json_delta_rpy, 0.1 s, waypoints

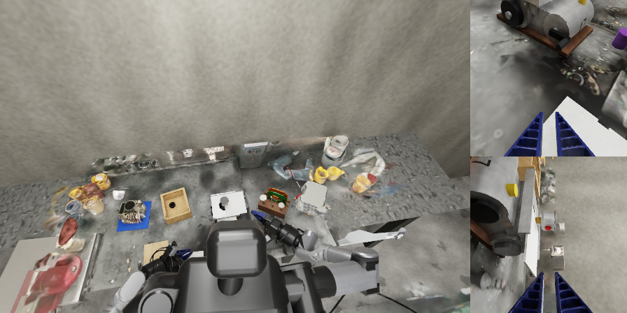R 359 -116 116, 55 83 -2, 0 3 100, 14. L 212 196 38, 57 -67 -48, -71 -69 12, 16. Camera -106 -21 1155, 62 -2 -78, -5 -100 -1

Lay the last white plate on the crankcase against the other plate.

{"right": {"position": {"x": -0.1, "y": 0.1, "z": -0.2}, "rotation": {"roll": -0.2, "pitch": -0.3, "yaw": 0.0}, "grip": 0.15}, "left": {"position": {"x": -5.6, "y": 9.1, "z": 0.4}, "rotation": {"roll": 1.7, "pitch": -4.3, "yaw": -0.8}, "grip": 0.17}}
